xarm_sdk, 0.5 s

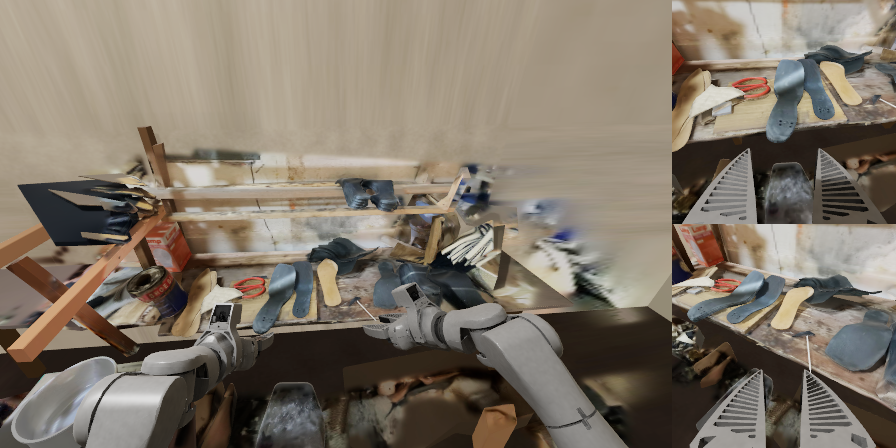R 561 -80 62, 63 45 -64, 58 -82 0, 49. L 512 235 75, 77 -3 -64, -4 -100 0, 83. Base. Camera 36 25 642, 89 0 -46, 0 -100 -1
right.set_servo_cartesian([560.8, -80.4, 62.2, -179.9, -50.6, 35.0])
right.set_gripper_position(347)
left.set_servo_cartesian([511.8, 234.7, 75.1, -179.6, -50.0, -2.7])
left.set_gripper_position(585)
base.move(0.0, 0.0, 0.0)

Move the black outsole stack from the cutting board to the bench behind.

right.set_servo_cartesian([560.9, -80.6, 62.3, -179.9, -50.6, 35.0])
right.set_gripper_position(355)
left.set_servo_cartesian([511.8, 234.7, 75.0, -179.6, -50.0, -2.8])
left.set_gripper_position(583)
base.move(23.6, 4.0, -0.8)
